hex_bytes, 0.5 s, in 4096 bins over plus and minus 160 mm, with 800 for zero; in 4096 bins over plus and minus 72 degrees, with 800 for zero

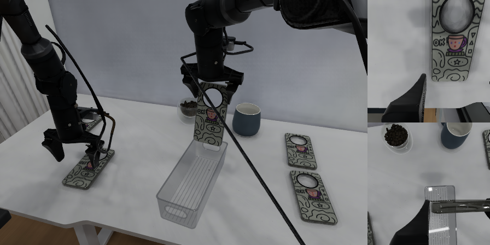R 73 291 585, 14 94 33, 91 1 -41, 80. L -279 450 528, 0 100 -2, 97 -1 -24, 98. Camera 516, 0 54 84, 100 0 0

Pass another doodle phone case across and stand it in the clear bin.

7F97F57F88057FF7FD4E77FC808818800800800013
